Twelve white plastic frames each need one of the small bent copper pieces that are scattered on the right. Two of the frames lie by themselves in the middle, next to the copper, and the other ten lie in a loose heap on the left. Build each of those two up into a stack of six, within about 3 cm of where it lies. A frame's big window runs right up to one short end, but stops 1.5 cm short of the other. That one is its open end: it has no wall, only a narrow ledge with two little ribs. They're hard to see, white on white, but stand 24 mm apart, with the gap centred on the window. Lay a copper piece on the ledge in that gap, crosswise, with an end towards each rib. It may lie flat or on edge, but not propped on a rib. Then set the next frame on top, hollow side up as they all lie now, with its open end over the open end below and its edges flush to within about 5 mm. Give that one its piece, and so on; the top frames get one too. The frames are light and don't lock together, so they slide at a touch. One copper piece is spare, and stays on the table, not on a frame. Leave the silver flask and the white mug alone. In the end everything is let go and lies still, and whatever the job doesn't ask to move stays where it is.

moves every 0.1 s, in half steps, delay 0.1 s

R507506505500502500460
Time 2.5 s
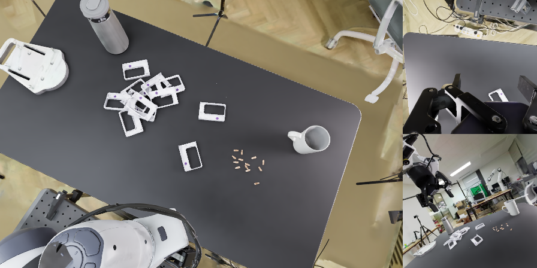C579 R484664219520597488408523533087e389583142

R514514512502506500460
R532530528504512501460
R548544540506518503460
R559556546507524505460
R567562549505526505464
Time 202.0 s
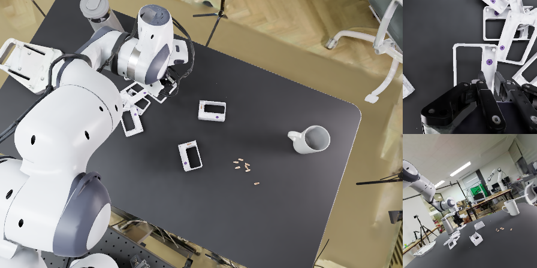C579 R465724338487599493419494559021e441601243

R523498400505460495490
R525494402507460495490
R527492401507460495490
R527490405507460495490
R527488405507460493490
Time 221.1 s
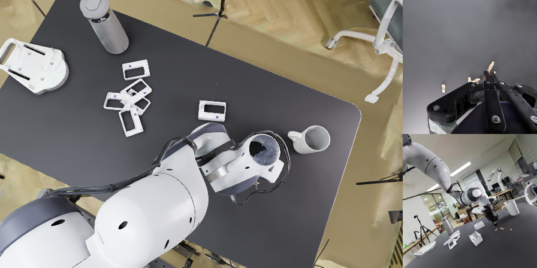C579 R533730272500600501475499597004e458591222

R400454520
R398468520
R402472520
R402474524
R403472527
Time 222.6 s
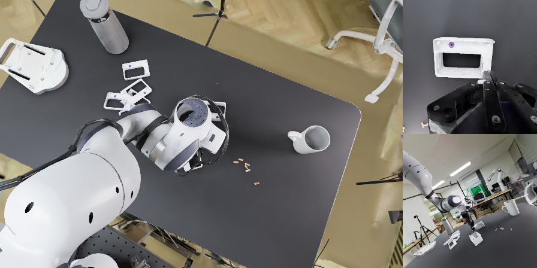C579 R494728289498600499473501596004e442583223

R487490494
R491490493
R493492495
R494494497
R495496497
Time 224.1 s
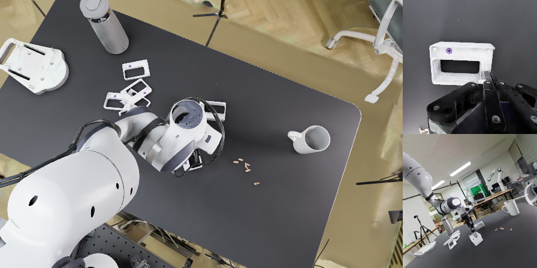C579 R493730288499600499473500596004e442583224

R497490496
R497490494
R499488494
R499490494
R499494496
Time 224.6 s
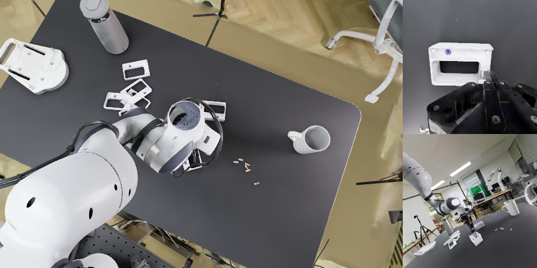C579 R492730288500600501474500597004e441583223

hold
hold
hold
hold
R500502502498500500514
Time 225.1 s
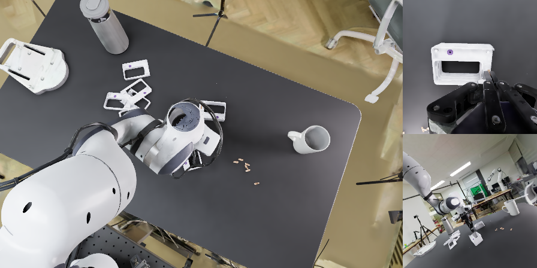C579 R492729288500600501474499597004e441582222

R500502502498500500508
R500502502498500500508
hold
hold
hold
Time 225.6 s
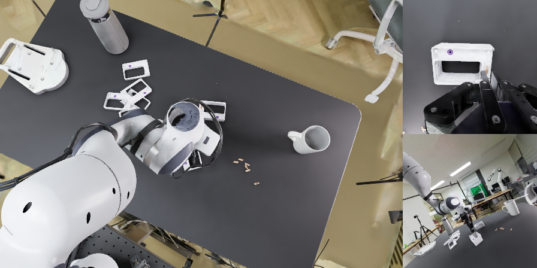C579 R492729288500600500474500597013e441582222

hold
hold
hold
hold
hold
hold
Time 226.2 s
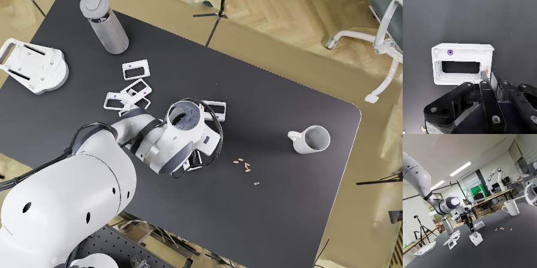C579 R492729288500600500474500597013e441582222

hold
hold
hold
hold
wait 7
R500492500
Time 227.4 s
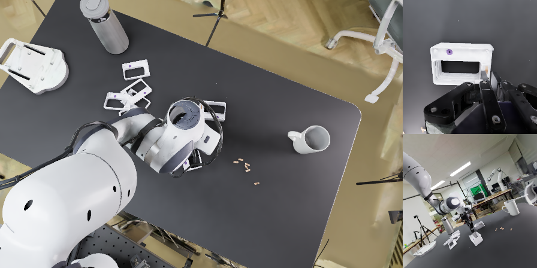C579 R492729288500600500474500597013e441582223

R500484500
R495468505500498502530
R487452510498494502530
R466452529497488505527
R448458548497484506518
R439468555495482509510
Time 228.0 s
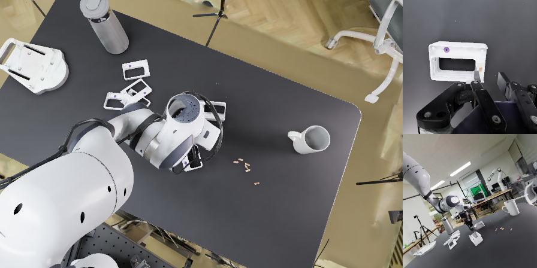C579 R490725292499600498470501595042e440582222

R432480564495480511500
R430488566495480511500
R433496570495478511500
R433504574493478511500
R434508576493476511500
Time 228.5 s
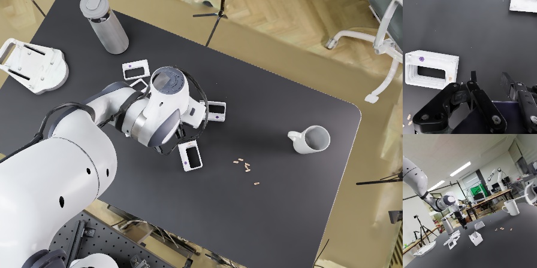C579 R477721303494600495459502591043e437583225

R436508577494476513500
R436508579496476513500
R438506579496474513500
R438506579496474515500
R436506581496474515500
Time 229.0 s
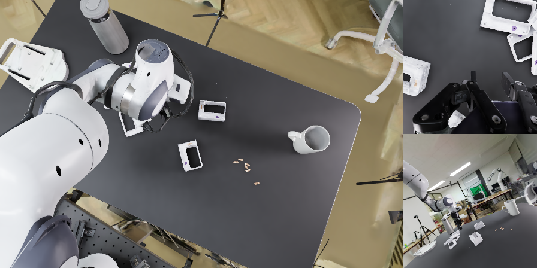C579 R464721316489599490448503585043e436588232

R436506581498476514500
R440506577498478514500
R454506563500482512500
R461508554500484512500
R468510547500486512500
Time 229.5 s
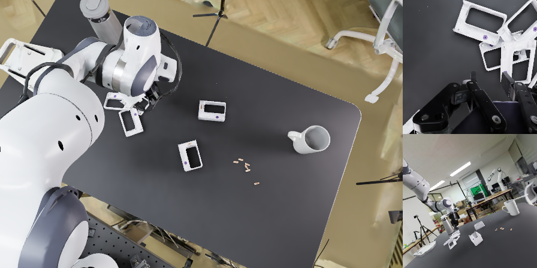C579 R454722328485598486439502579043e436594239

R471510540500486512500
R473510536499488510500
R474508534501490510500
R478506527501492508500
R481508523501492508500
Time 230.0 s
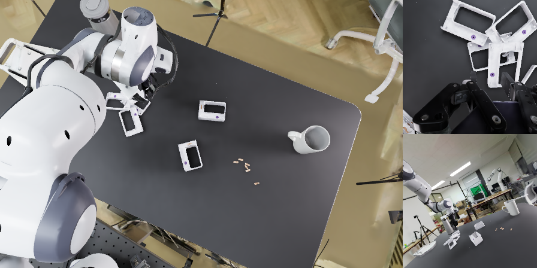C579 R451723332483597484435501576043e436599243

R485510520501492508500
R484514518501492508500
R486514516501492508500
R488510514501492508500
R489504512503494508500
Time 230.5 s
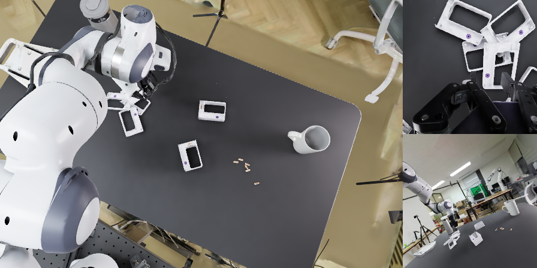C579 R449726334482597483433501574043e436601245

R491500511503494508500
R491498509503496506500
R491498509503496506500
R493498507503498506500
R495500505501498506500
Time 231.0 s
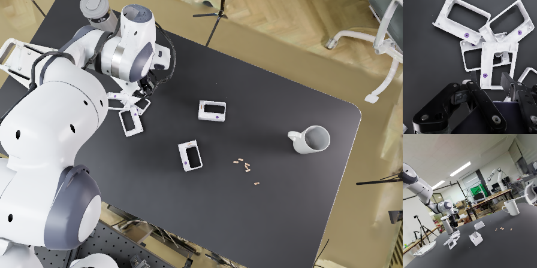C579 R448726335482597483431499573043e437602245

hold
hold
hold
hold
hold
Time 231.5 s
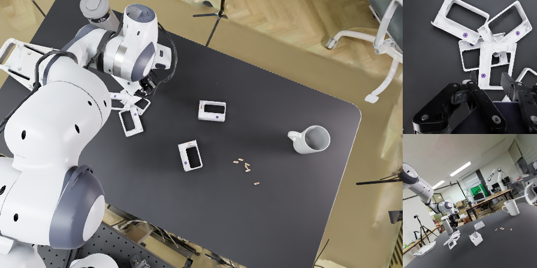C579 R448726336479596483431498573043e438603246

hold
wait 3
R497514496
R493528495
R493528495
R493534495
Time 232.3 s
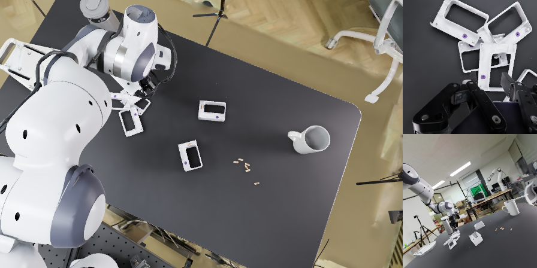C579 R447728335479596482431498572043e438604246

R494534497
R494528501
R494526501
R496524501
R496522501
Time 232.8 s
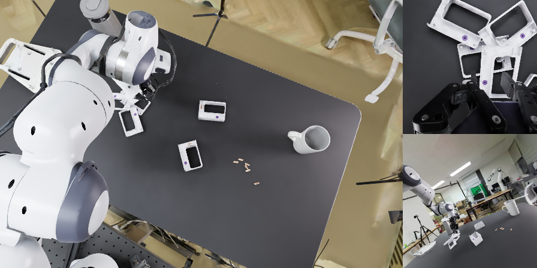C579 R446732334478596482431498572043e438606247

R496522499
R496520499
R496518499
R496516499
R496514499
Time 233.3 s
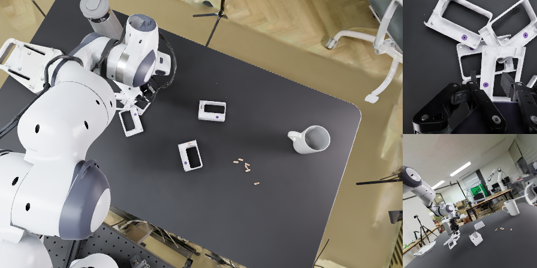C579 R446735334478596482431498573043e438607248

R496512499
R496512499
R498510500
R498508500
R498508500
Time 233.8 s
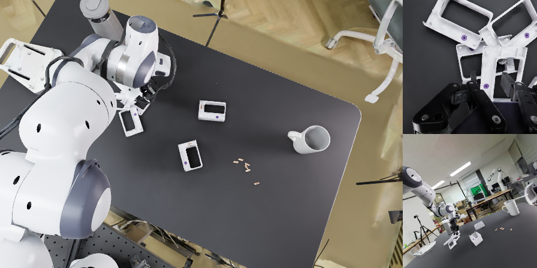C579 R446736334478596482431498573043e438607248

R498506500
R498506500
R498506498
hold
hold
R504496497
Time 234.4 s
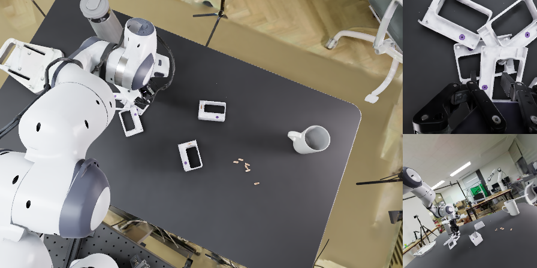C579 R445738334479596483431497572043e438607248

R504494497
R504492497
R502492498
R500494498
R499496496
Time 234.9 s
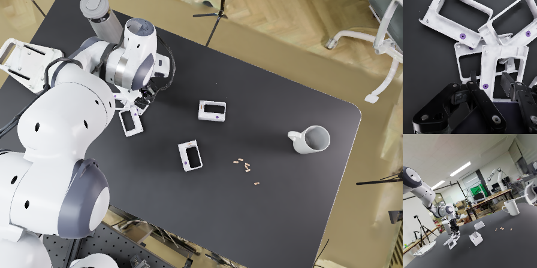C579 R445737334479597484431498573043e438607248

R499498496
hold
hold
R500500498500500500460
R500500500500500500460
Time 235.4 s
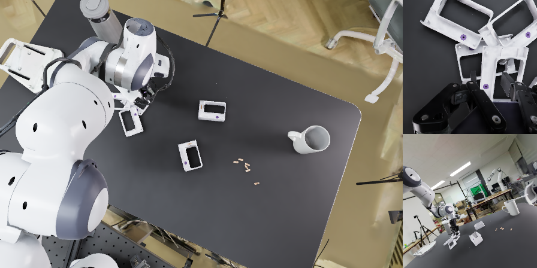C579 R445737334480596484431498573041e437606248

R500500500500500500460
R500500500500500500469
R500500500500500500478
R500500500500500500479
R500500500500500500479
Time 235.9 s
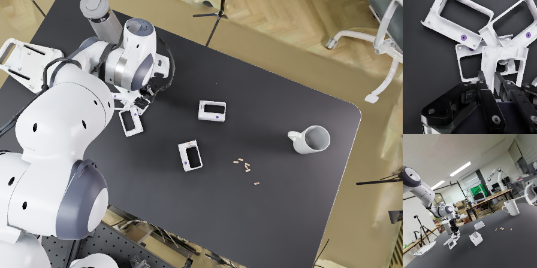C579 R445737334480596483431498573021e437606248

R500500500500500500479
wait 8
R500492502
R502484502
R503466504500504500490
R505450503500506498490
R527428494499518494490
R551412487496530488490
R573430474496536488490
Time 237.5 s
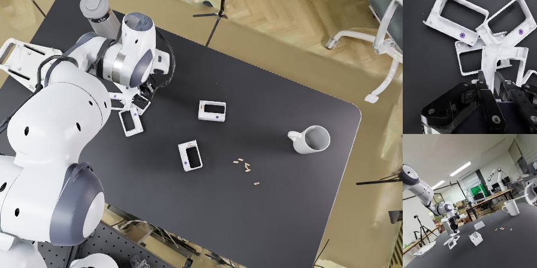C579 R449729335481597486436498576021e437602245

R584452464496536488490
R585478458498536488490
R585496456499534490490
R586504462501534490490
R586504466503534490490
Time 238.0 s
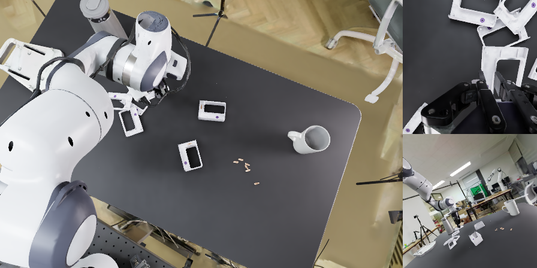C579 R466722329487598489453504588021e438596240

R588504468503536490490
R588502468503536492490
R587500470505534491490
R587500470505534491490
R587500472505534491490
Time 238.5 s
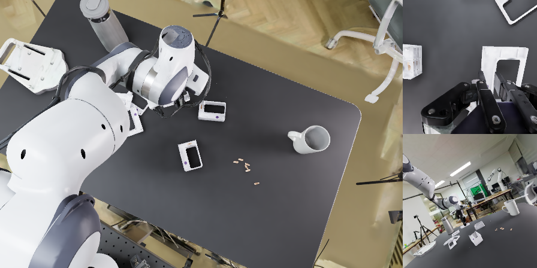C579 R483722323491599492472505596021e441595238

R585500472505534491490
R587502472505534491490
R585504472505532491490
R577504475505530493490
R560504484505524495490
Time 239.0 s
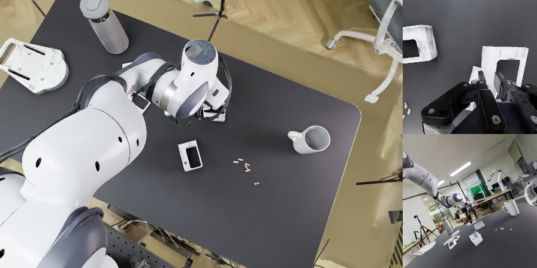C579 R500722316496600496492504600021e444594236

R549510489505522495490
R539514493506518497490
R534518495504516497490
R530518496504514497490
R526518500502512498490
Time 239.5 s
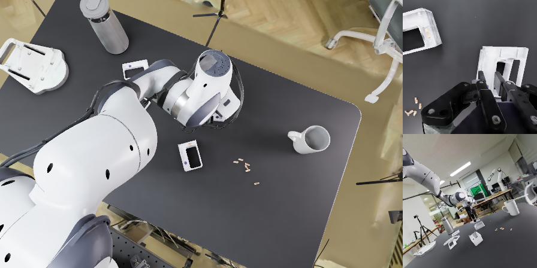C579 R508722313498600499503501600021e446594235

R521520503502510498490
R517524506502508498490
R513530508502508498490
R511536509502508498490
R511536509502508498490
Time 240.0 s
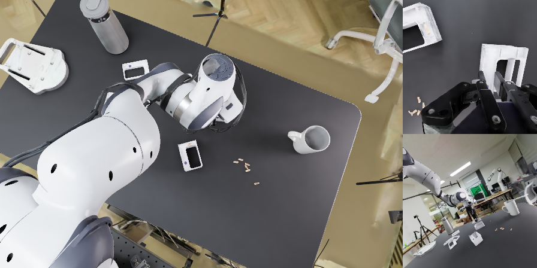C579 R510723312499600499507501600021e447595235

R509530509502506500490
R509524509
R507518509
R509516509
R507516509
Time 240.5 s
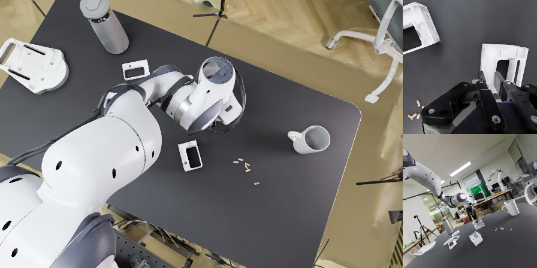C579 R510725312500600500509500600021e447596236

R507516509
R505512509
R503506510
R501502510
R499498508
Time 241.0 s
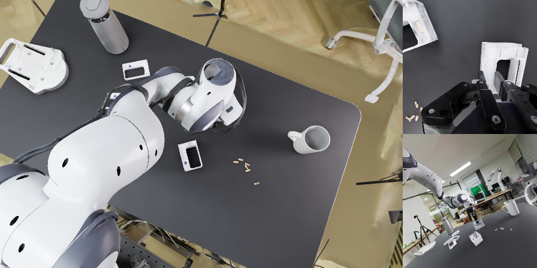C579 R511728313500600500510500600021e448597236

R499498504
hold
hold
R497500496
R497500496
R497500496
R497500496
R497500496
R497498496
R497498496
R497498496
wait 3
R498504498
R498510498500500498490
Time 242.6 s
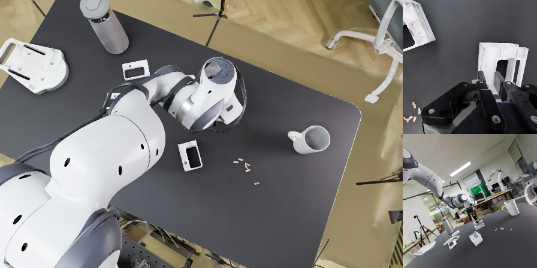C579 R511728313499600500510500600021e448597237

R498510498
R498514498
R500514500
R500516502
R502516502
R503514504
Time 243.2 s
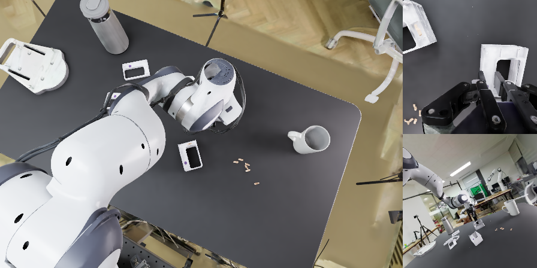C579 R510729313499600499510501600021e448598237

R505514505
R505512505
R505512507
R505510507
R505508507
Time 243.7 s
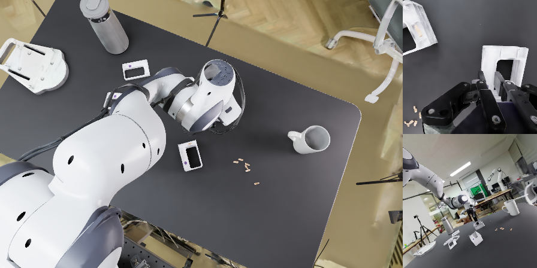C579 R510730312498600499510501600021e449598237

R507506507
R507506507
R505506505
R503504504
hold
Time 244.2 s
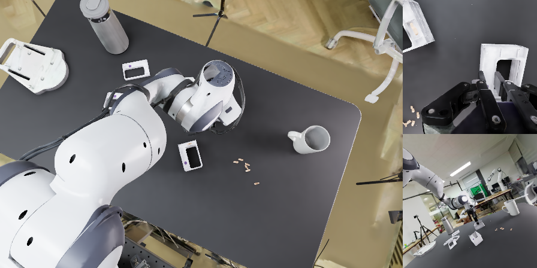C579 R511731313500600500510500600021e449599238

hold
hold
R498498498500500500524
R498498498500500500524
R498498498500500500524
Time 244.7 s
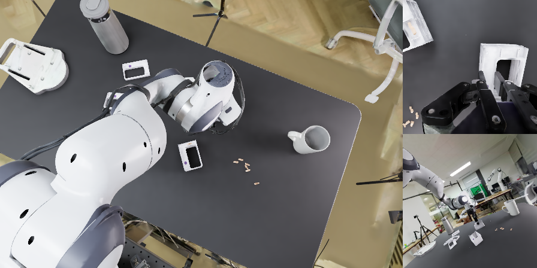C579 R511731313500600500510500600028e449599238

R498498498500500500516
R498498498500500500507
hold
hold
hold
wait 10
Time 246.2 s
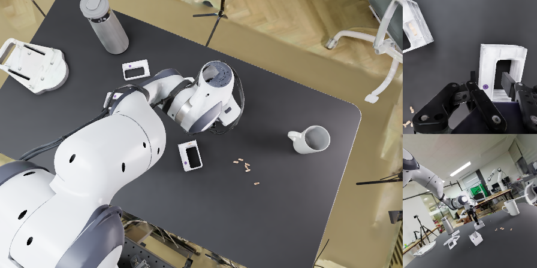C579 R511731313500600500510500600045e449599237

hold
R500494500
R502486500
R505470493500502500475
R510456486500502500475
R525460460498504500478
R538468436496506503487
R542480424496506503500
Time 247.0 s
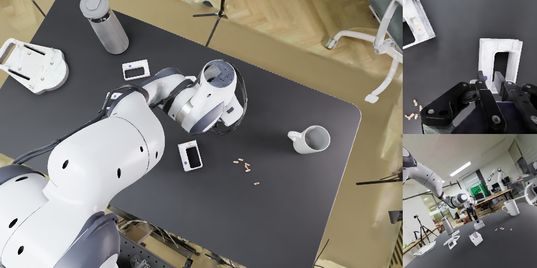C579 R514725311502600502512498599019e448596235

R547490415497504505500
R549496413499502504500
R551496412499502504500
R553498414501502504500
R553498418500502502500
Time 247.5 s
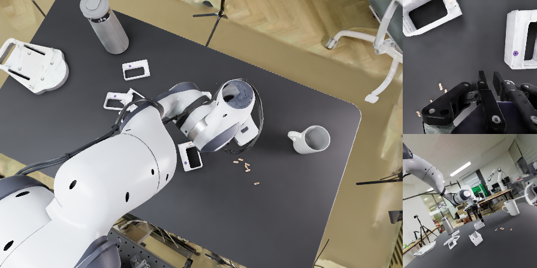C579 R523725296501600499517500598019e451593230

R554498422502502502500
R550512424502502502500
R551526428502502502500
R547536433
R534530455502500502500
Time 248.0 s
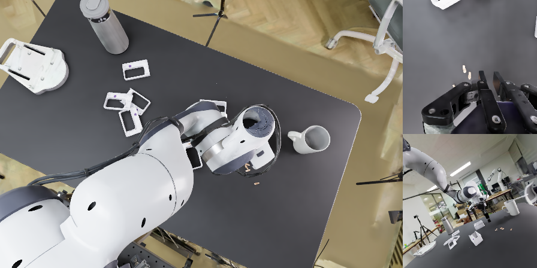C579 R533726280500600499522501597019e455592226

R528540472
R524548485502500500500
R521554491
R521554491
R520546495
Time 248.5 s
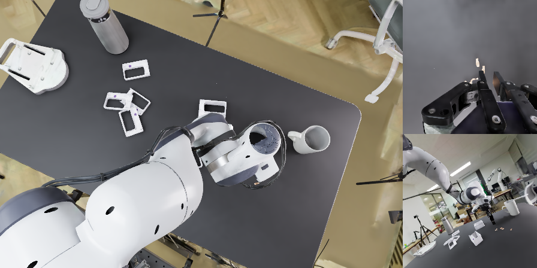C579 R536732274501600499525501597019e457593226

R518540500
R517534504
R515532506
R515532508
R514532510
